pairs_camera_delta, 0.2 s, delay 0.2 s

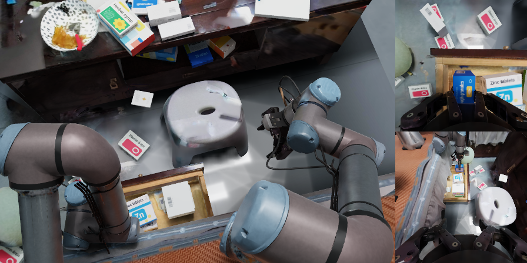R 208 36 1235, -35 44 83, -24 -90 37, 88. L -349 309 1462, 3 41 91, 97 -23 8, 45. Camera 1695, 0 -32 -95

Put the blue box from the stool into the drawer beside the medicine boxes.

R: position x=+0 y=+0 z=+0 | L: position x=+1 y=+5 z=+20 rotation rx=+0.1 ry=+0.0 rz=+0.1 grip=-1
